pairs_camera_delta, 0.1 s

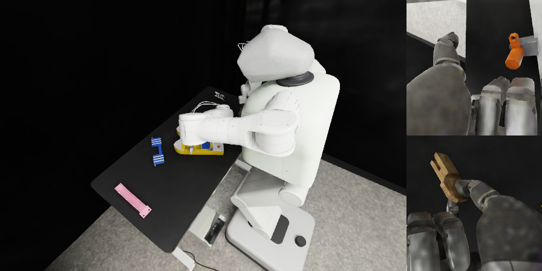R 260 -119 1289, -65 60 46, -61 -77 15, 3, tips -38 -90 190, -39 -101 192, -24 -79 96, -4 -83 91, 16 -88 80. L 178 -15 1145, 27 81 52, -21 -48 85, 92, tips -57 44 199, -58 153 198, -25 76 100, -5 79 94, 14 83 85. Camera 935, 0 -67 -74

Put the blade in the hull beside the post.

R: position x=+0 y=+11 z=-8 rotation rx=-3.0 ry=+1.6 rz=+2.7 grip=-3 thumb thumb_x=+0 thumb_y=+0 thumb_z=+0 index index_x=+0 index_y=+1 index_z=+0 ring ring_x=+0 ring_y=+0 ring_z=+0 little little_x=+0 little_y=+0 little_z=+0 | L: position x=+0 y=+0 z=+0 rotation rx=+0.0 ry=+0.0 rz=+0.1 grip=+3 thumb thumb_x=+0 thumb_y=+0 thumb_z=+0 index index_x=+0 index_y=+0 index_z=+0 ring ring_x=+0 ring_y=+0 ring_z=+0
